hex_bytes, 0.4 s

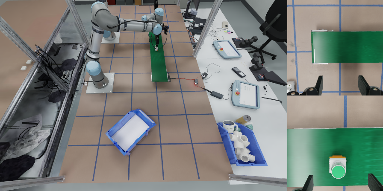R 127 857 1137, 0 100 0, 2 0 -100, 89. L 111 651 1375, 0 100 0, 1 0 -100, 61. Camera 1013, -1 86 51, 100 1 0

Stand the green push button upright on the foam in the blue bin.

7FD7FD804800800800001800800800800800800521
